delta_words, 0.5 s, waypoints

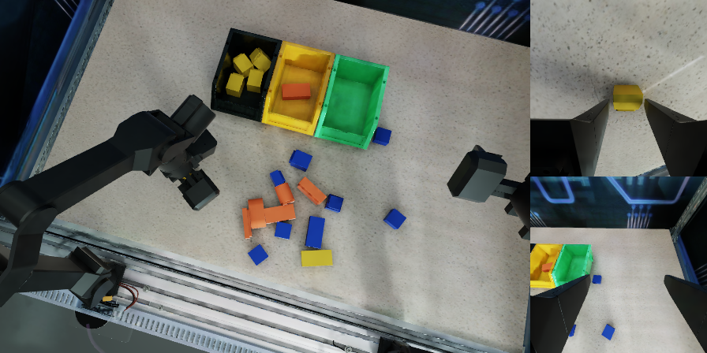R 344 461 118, 16 66 73, 97 2 -23, 86. L -169 716 152, 0 100 -1, 63 0 -77, 41. Camera 750, 0 98 20, 100 0 0

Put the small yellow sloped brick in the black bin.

R right 0 L down 14 tipaway 0 close 20
